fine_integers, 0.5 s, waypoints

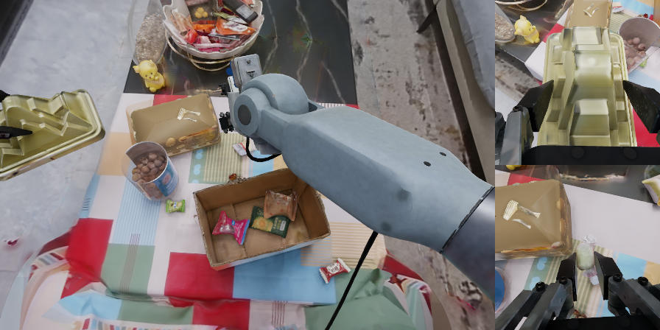R 649 5 123, 44 25 -86, 36 -93 -8, 20. L 557 379 254, 35 -57 -75, -85 -53 0, 75. Camera 289 -48 706, 40 2 -92, 6 -100 0
64919,457,12280,-28309,-4982,-7424,1998,55715,37930,25358,23148,-12891,8850,7483

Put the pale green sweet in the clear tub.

65076,14492,15280,-27595,-4035,-8430,0,55734,37842,25352,23049,-12865,8884,3404
